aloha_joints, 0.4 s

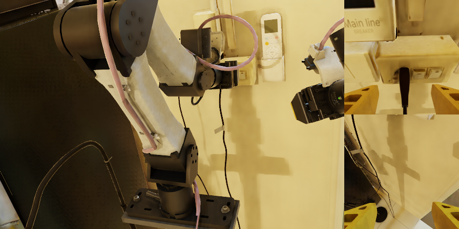R joints 45 51 17 2 9 5, 222 -20 1372, 69 49 -52, 58 -82 0, 54. L joints -3 67 17 33 -1 -1, 349 197 1403, 95 -2 -30, -2 -100 1, 53. Camera -403 -8 1687, 81 39 -44, 34 -92 -18
[-0.054, 1.170, 0.297, 0.573, -0.022, -0.023, 0.56, 0.790, 0.882, 0.294, 0.030, 0.149, 0.092, 0.57]

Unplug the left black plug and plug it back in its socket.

[-0.091, 0.848, 0.659, -0.420, -0.067, -0.047, 0.57, 0.790, 0.882, 0.294, 0.030, 0.149, 0.092, 0.57]
